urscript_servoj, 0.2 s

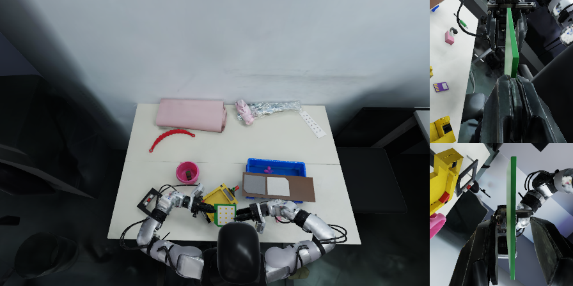R joints -75 -81 82 -23 -73 -25 -45, 177 -20 211, -17 96 -24, -66 7 75, 31. L joints -38 69 -27 -6 -81 49 -70, 193 70 219, -21 -97 -11, -65 6 76, 4. Camera 15 51 1146, 47 3 -88, 4 -100 -1
servoj([-1.3137, -1.4154, 1.4280, -0.3944, -1.2817, -0.4344, -0.7832]) # right
rq_move(156) # right
servoj([-0.6557, 1.2112, -0.4673, -0.1100, -1.4088, 0.8528, -1.2249]) # left
rq_move(243) # left

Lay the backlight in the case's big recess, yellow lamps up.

servoj([-1.3128, -1.4120, 1.4281, -0.3882, -1.2854, -0.4332, -0.7965]) # right
rq_move(255) # right
rq_move(255) # left
